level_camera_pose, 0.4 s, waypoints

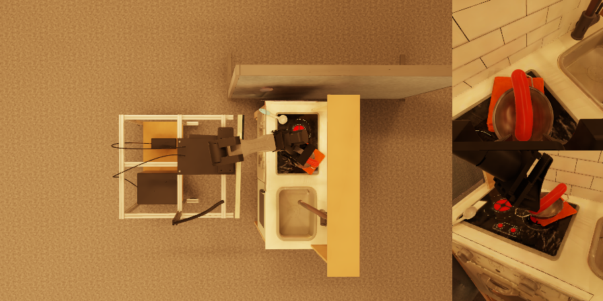R 360 1950 -31, 59 68 -43, -58 -2 -82, 42. Camera 2009, 3 100 -1, 100 -3 0
R590988242559568457442498418042

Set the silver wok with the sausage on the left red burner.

R584987248546582467443498418048
